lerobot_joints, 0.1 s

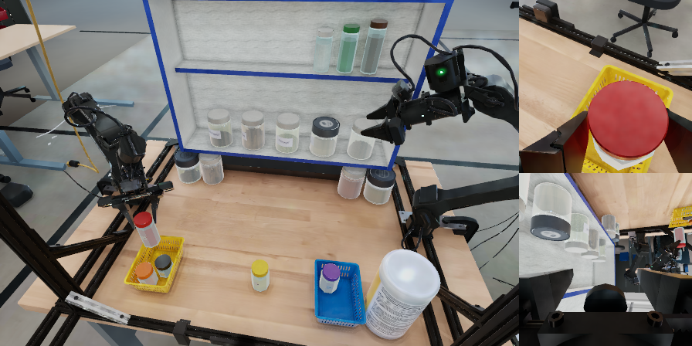R joints -16 40 66 -56 -1 0, 58 -252 349, 23 83 -50, -96 27 0, 80. L joints -34 43 31 -31 19 17, -189 291 168, -66 -38 -65, -50 87 0, 47. Camera -604 -89 740, 74 14 -66, 16 -99 -2
{"right_j1.pos": -16.2, "right_j2.pos": 39.7, "right_j3.pos": 65.5, "right_j4.pos": -55.8, "right_j5.pos": -0.7, "right_j6.pos": 0.1, "right_grip.pos": 100, "left_j1.pos": -34.4, "left_j2.pos": 43.0, "left_j3.pos": 30.5, "left_j4.pos": -30.7, "left_j5.pos": 19.0, "left_j6.pos": 17.3, "left_grip.pos": 59}

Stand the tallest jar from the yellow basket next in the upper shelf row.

{"right_j1.pos": -16.2, "right_j2.pos": 40.5, "right_j3.pos": 65.5, "right_j4.pos": -55.8, "right_j5.pos": -1.1, "right_j6.pos": 0.0, "right_grip.pos": 100, "left_j1.pos": -33.8, "left_j2.pos": 43.0, "left_j3.pos": 30.3, "left_j4.pos": -30.4, "left_j5.pos": 19.4, "left_j6.pos": 17.7, "left_grip.pos": 34}
